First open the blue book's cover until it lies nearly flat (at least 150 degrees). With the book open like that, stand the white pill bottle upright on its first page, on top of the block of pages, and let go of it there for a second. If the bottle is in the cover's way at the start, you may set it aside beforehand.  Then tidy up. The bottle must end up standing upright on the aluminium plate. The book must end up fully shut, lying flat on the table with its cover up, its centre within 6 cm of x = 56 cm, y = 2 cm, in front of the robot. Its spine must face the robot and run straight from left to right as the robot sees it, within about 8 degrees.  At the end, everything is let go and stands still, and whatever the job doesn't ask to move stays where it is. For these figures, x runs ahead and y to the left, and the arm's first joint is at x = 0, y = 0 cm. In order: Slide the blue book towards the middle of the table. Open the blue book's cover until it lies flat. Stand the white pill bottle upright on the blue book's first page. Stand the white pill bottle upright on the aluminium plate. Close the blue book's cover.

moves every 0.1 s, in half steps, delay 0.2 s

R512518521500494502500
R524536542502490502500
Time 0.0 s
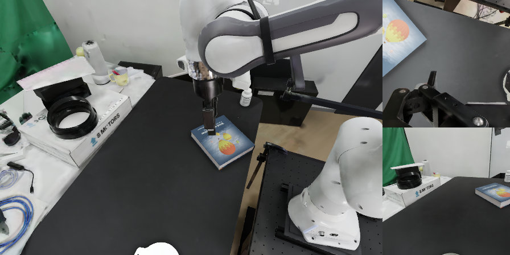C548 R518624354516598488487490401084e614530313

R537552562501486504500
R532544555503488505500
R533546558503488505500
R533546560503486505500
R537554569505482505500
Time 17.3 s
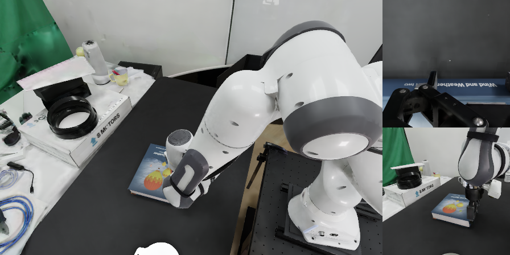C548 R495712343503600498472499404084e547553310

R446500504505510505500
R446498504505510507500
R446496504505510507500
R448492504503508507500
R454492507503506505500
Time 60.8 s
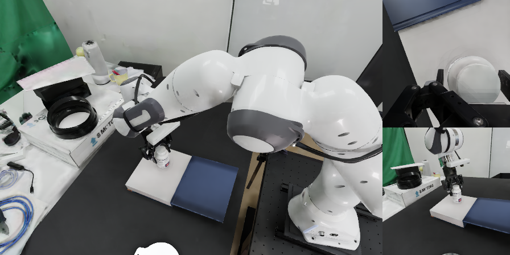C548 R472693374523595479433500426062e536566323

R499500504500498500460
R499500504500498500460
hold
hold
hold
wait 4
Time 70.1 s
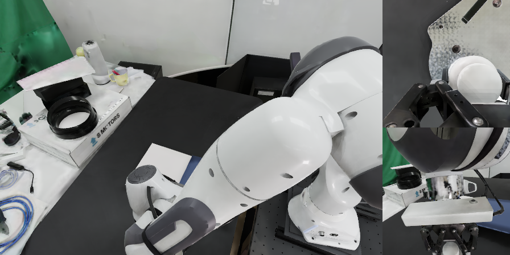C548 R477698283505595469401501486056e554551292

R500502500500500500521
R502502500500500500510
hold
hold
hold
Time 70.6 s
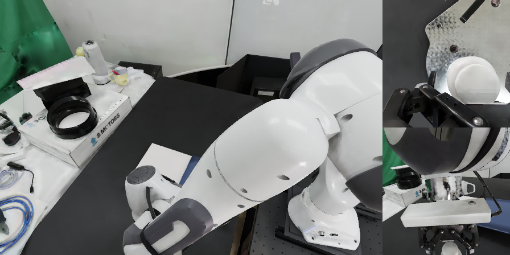C548 R476699283505595469401500485084e554551293

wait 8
R499456514
R498412528
R506378552498496502500
R522354565493494503500
R549384571489492506500
R573424574486488509500
R587460574484484511500
R573480551488486508500
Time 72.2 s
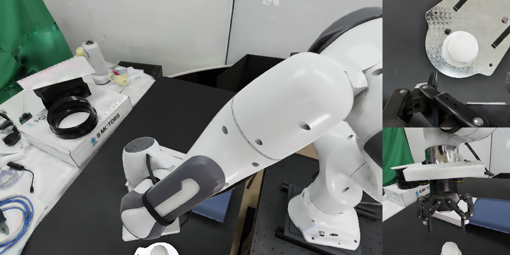C548 R474683295500595467402494482084e561544300

R564484549486488509500
R560484549485486513500
R562484559482486517500
R550482545485490513500
R554478547483490513500
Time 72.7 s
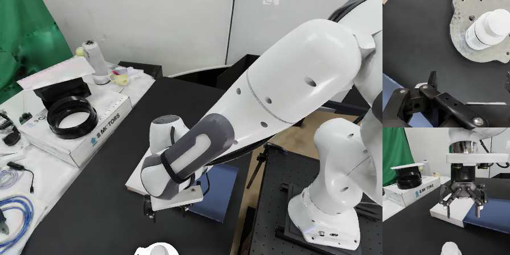C548 R485682308498592461405486473084e566539308

R556476546481486515500
R561478553478484516500
R549476538481490513500
R549476540481490513500
R551476541481488515500
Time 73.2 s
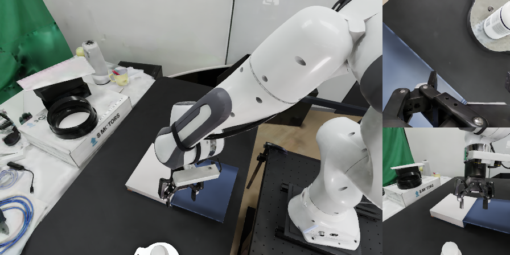C548 R493683321493588454409476466084e568538314

R555478550478484518500
R546478536481490515500
R547480542481490515500
R548484544481488515500
R552488555480484517500
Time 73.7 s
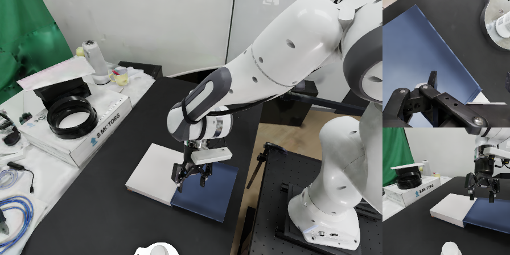C548 R502683332490583445415464462084e569537320

R542492543484488511500
R545496552484488509500
R544500556484486509500e473518535
R548502569484482511500e463526542
R540502557486486507500
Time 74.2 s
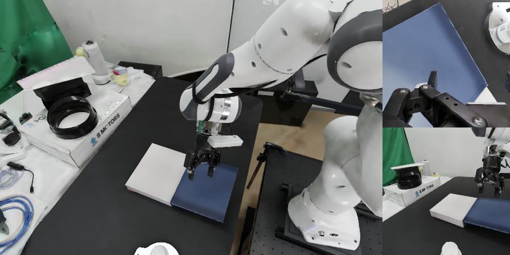C548 R510681341485576437422452460084e569538326

R543502560486482507500
R549502561486480507500
R553502570484476509500
R546502556487482504500
R549504563485482503500
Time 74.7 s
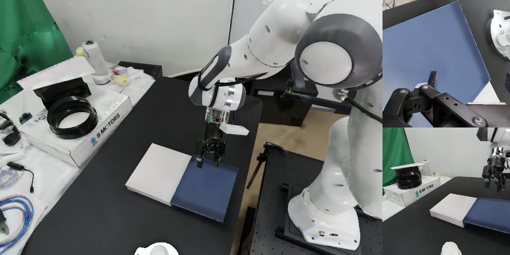C548 R517681353482569430432440458084e565542333

R555502564485478505500
R558500569484476507500
R550500559487480504500
R546500554487482502500
R542500543488484500500
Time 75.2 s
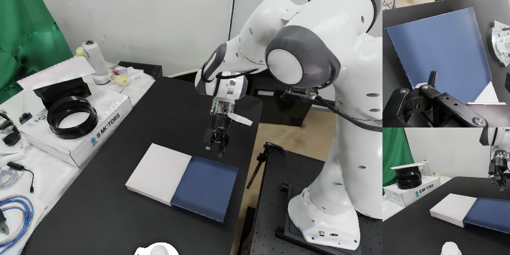C548 R525682365482562424441431457084e559548342

R537498538488484500500
R536496534488484498500
R533494529490486498500
R530494522491488496500
R529492518493488496500
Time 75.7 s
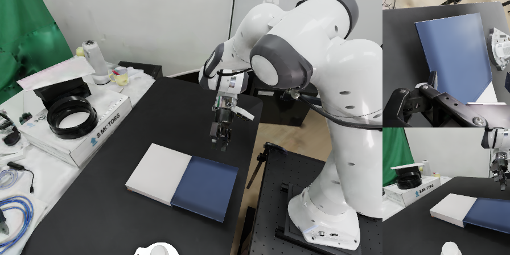C548 R529683373483557420448426458084e556554349

R529492516493488496500
R529490518493488496500
R529490518491488494500
R526490513493490495500
R523492509493492493500
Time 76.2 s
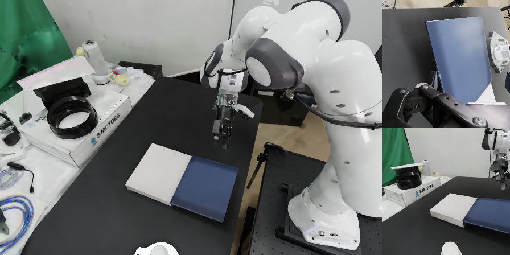C548 R532683376484555418451424458084e555557352

R522492504495492493500
R520490502495492493500
R518488500495492493500
R518488500496492491500
R514490501495494493500
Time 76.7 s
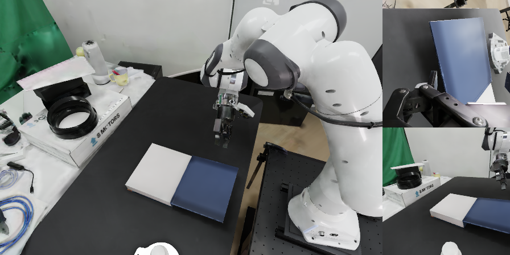C548 R533684377485554417452423458084e555559354

R509494504497498493500
R505498503
hold
hold
hold
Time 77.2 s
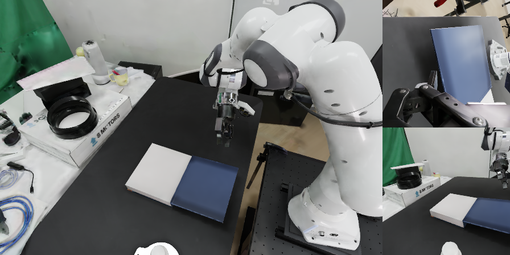C548 R535683377489553416452423458084e554559354

hold
hold
R493524484
R486548469
R483558464
R477576453
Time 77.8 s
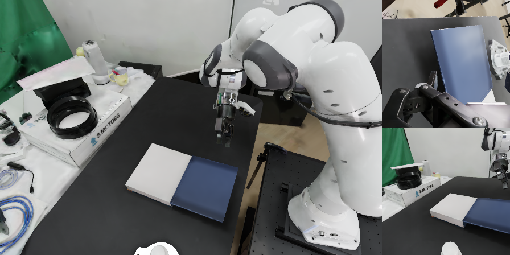C548 R535683377489553416451424458084e554560354

R472586447
R475574452503504505500
R473564442503502505500
R470554435505502507500
R467542428505504507500
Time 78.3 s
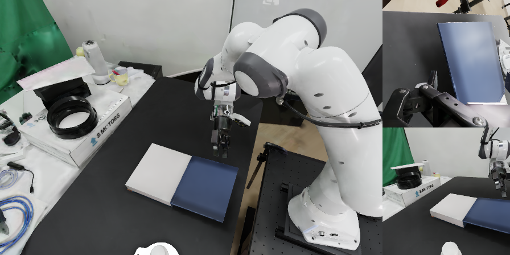C548 R532694370492552415449424459084e549565355

R466532424507504507500
R477520442507504507500
R487512463507504507500
R488484477505506505500
R487458485505510505500
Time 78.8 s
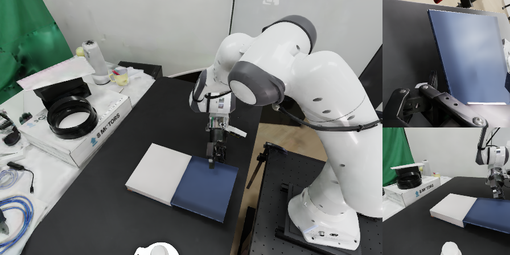C548 R527701360493551415449425459084e546567352

R479434492505518495500e544430474
R475412493507528485500
R471406494509534477500
R473410495512536472500
R474422495516536469500
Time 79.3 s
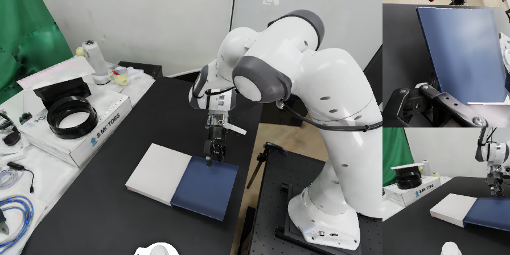C548 R525695361490553416442428462084e548563349

R479434494519536467500
R482440498521538467500
R485440503521538467500
R488440510522538470500
R489438514522540470500
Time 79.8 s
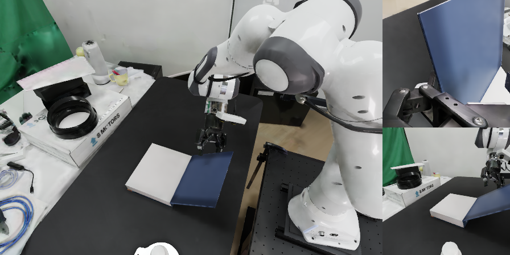C548 R519684366485564425420448472084e556551341

R491438515524540472490
R491440513523540474490
R489442506525540476475
R486444499525542478484
R477446493526540481469
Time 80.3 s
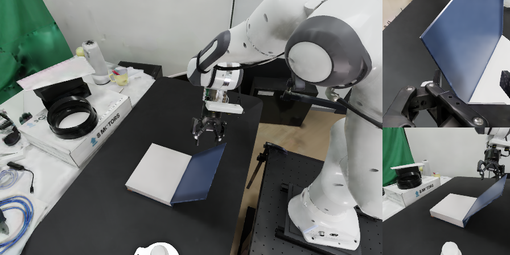C548 R516674374485578440405472487074e565542334

R469446490528540483483
R449448488529534485477
R431452486533528486491
R444466483524518494492
R437482488525510497500
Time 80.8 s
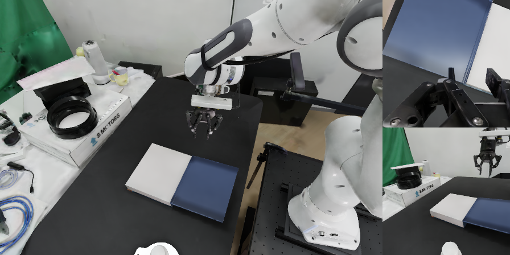C548 R510666378488591460401490507038e578535329

R431496500527504495500
R440498504523502496500
R431506517524500494500
R426516536526500493500
R438520537522500492500
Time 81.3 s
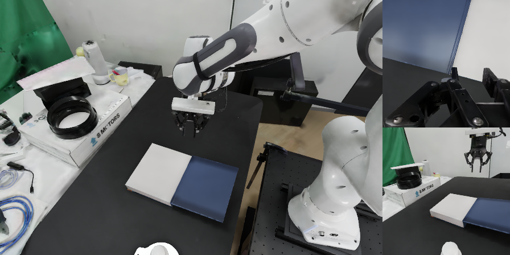C548 R498662378491596475401493512034e579534326

R434528546524498493507
R430534553528496493507
R442528546524498494506
R442540548525492499520
R443550552526486503520
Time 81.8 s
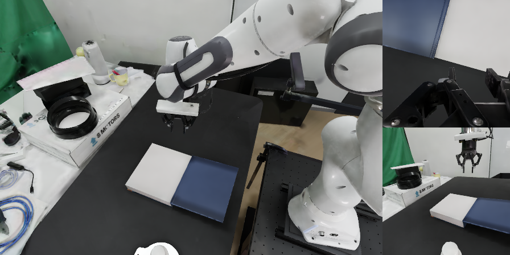C548 R488664385494599487401496510041e568539324

R453544542522486504520e451532502
R454556538517480507523e449536510
R453564540516476511514
R460554535512480511513
R457562530510482512510
